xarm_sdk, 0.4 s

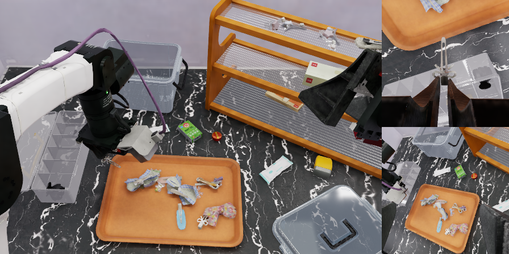R 261 -205 362, 88 43 -21, 28 -82 -49, 92. L 346 188 108, -10 -8 -99, -92 39 6, 7. Camera -115 -3 734, 65 0 -76, 1 -100 0
right.set_servo_cartesian([261.3, -204.8, 361.9, -113.4, -57.5, -44.0])
right.set_gripper_position(850)
left.set_servo_cartesian([345.6, 188.4, 108.0, 176.6, -6.4, -112.6])
left.set_gripper_position(63)

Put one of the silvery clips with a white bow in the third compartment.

right.set_servo_cartesian([261.2, -204.7, 362.0, -113.3, -57.5, -44.0])
left.set_servo_cartesian([363.5, 257.5, 136.3, 178.4, 1.2, -99.2])
left.set_gripper_position(0)
